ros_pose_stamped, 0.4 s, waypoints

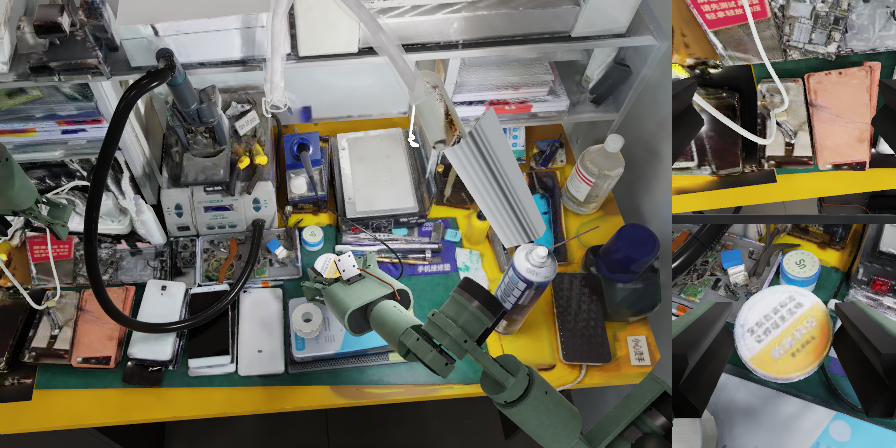R 445 5 97, 63 41 -66, 54 -84 0, 48. L 415 453 177, 2 0 -100, 4 -100 0, 75. Camera 12 -50 941, 52 6 -85, 11 -99 0
right_pose: {position: {x: 0.4455, y: 0.0053, z: 0.0970}, orientation: {x: -0.873, y: -0.257, z: -0.397, w: 0.120}}
right_gripper: {position: 0.0479}
left_pose: {position: {x: 0.4153, y: 0.4529, z: 0.1768}, orientation: {x: 1.000, y: 0.018, z: 0.009, w: 0.001}}
left_gripper: {position: 0.0754}

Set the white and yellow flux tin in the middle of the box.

right_pose: {position: {x: 0.4114, y: -0.0057, z: 0.0914}, orientation: {x: -0.859, y: -0.337, z: -0.356, w: 0.147}}
right_gripper: {position: 0.0426}
